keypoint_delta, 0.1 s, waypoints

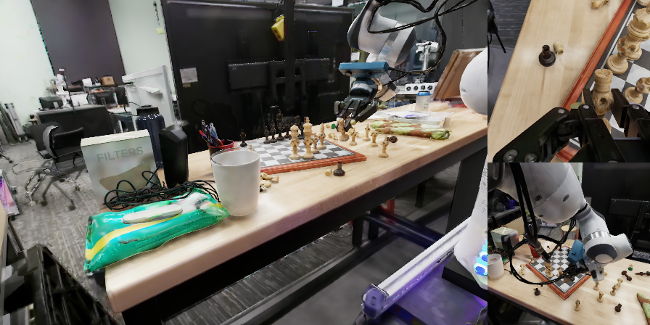R 295 159 740, -60 67 -44, -62 -5 78, 25. Camera 266, -3 32 95, 100 8 0

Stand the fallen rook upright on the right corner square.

R526543519447432497479436460
